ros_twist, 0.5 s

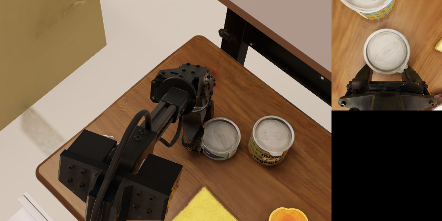R 342 118 21, 5 -12 -99, -92 -40 0, 49. Camera 51 -85 763, 33 32 -89, 69 -72 0

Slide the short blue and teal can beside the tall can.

twist: {linear: {x: -0.018, y: 0.043, z: 0.048}, angular: {x: 0.00, y: 0.00, z: 0.00}}
gripper: {position: 0.049}
